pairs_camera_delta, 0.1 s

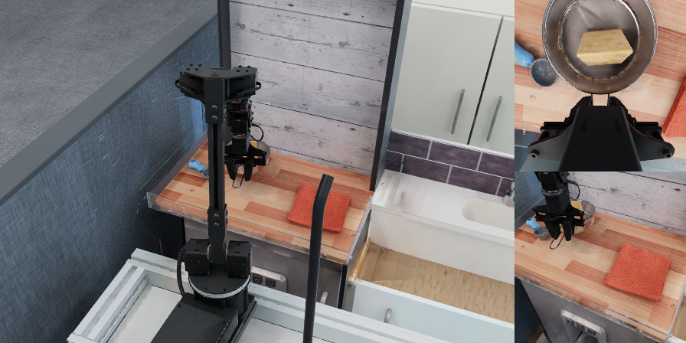R -33 2 1147, 1 79 62, 99 9 -13, 19. Camera 767, -1 -78 -62

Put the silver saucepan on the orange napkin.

position x=+39 y=+4 z=-25 rotation rx=+1.1 ry=-3.1 rz=-2.0 grip=-19
